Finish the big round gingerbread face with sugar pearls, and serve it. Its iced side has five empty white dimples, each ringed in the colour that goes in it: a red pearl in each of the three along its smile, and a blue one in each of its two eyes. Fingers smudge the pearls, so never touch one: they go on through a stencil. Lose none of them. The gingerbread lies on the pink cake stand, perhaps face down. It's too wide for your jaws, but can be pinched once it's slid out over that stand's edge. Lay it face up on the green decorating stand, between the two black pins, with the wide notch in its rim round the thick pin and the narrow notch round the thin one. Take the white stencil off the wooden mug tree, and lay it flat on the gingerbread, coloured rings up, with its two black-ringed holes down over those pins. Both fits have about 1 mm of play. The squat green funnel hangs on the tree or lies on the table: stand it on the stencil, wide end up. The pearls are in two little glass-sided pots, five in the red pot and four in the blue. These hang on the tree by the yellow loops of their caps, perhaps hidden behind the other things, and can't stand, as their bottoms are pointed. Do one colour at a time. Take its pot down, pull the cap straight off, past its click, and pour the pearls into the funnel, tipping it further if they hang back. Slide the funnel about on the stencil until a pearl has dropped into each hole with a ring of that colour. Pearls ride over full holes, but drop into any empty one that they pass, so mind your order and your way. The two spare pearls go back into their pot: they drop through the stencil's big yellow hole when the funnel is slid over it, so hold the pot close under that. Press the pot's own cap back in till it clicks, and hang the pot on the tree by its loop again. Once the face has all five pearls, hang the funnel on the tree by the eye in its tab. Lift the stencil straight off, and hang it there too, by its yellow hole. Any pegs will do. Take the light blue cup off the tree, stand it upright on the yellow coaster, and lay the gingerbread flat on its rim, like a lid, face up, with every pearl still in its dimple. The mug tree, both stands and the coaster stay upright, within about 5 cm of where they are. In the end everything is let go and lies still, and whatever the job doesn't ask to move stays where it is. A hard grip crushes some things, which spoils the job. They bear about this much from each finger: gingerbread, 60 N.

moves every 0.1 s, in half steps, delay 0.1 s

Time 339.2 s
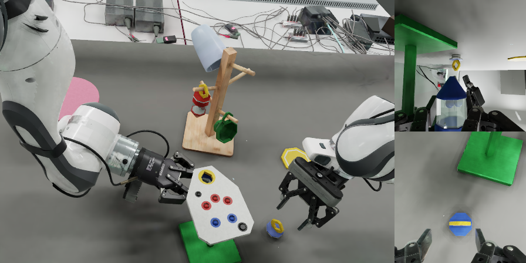C549 R583679339469591473438502578062e660528312 L529668350595524480520503598040e435545320

R478508513503500504500
R476498517503500508500
R476494517503502508500
R478494515503502508500
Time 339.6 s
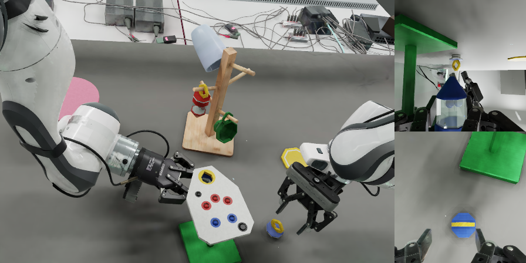C549 R583681339470591472438503578062e657529312 L529668350595524480520503598040e435545320

R482498514503500506500
R490500513
R495502509
R499502506
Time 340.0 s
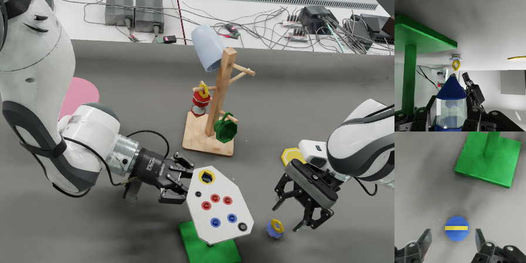C549 R581680340467590473438501579062e656529312 L529668350595524480520503598040e435545320

hold
hold
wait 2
R496510497
R493520495
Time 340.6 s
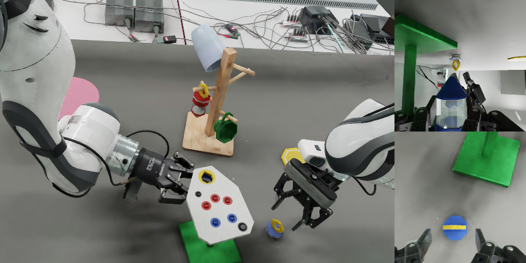C549 R581681340467590474438500579062e655530312 L529668350595524480520503598040e435545320

R491528493
R489534492
R489534492
R487532492
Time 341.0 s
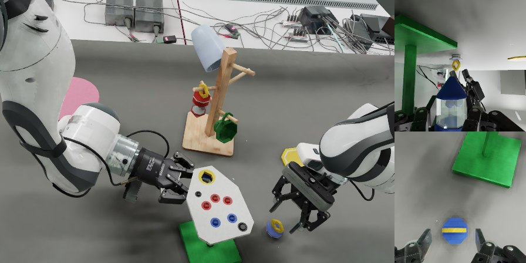C549 R580683340466590474439500579062e652531312 L529668350595524480520503598040e435545320

R489526492
R491522495
R493514495
R495508495
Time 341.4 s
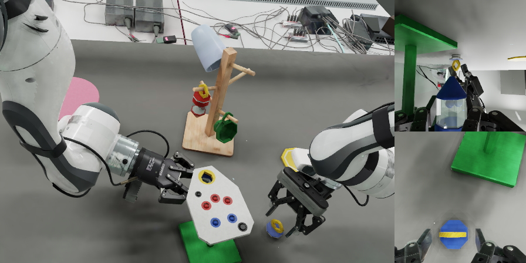C549 R579687339467591474438500579062e647532311 L529668350595524480520503598040e435545320

R497504496
R497500496
R497500496
R499500496
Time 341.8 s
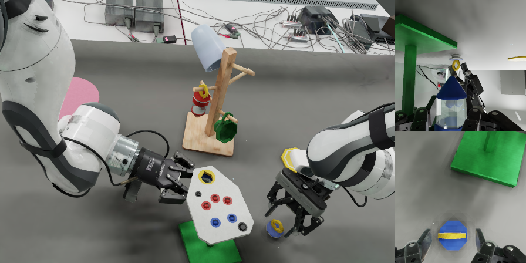C549 R578688339467591474438500579062e645533311 L529668350595524480520503598040e435545320

hold
hold
R502500502500502500460
R501500504500502500460
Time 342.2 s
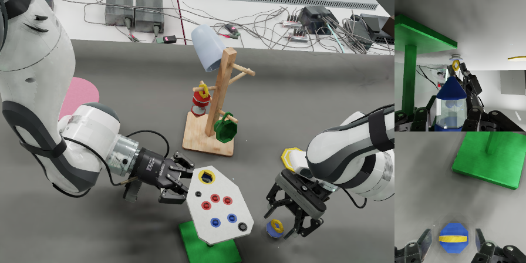C549 R578688338467591474438500578062e645533311 L529668350595524480520503598040e435545320

R502500502498502500460
R502500502498502500460
R502500500498500500462
R500500498498500500462
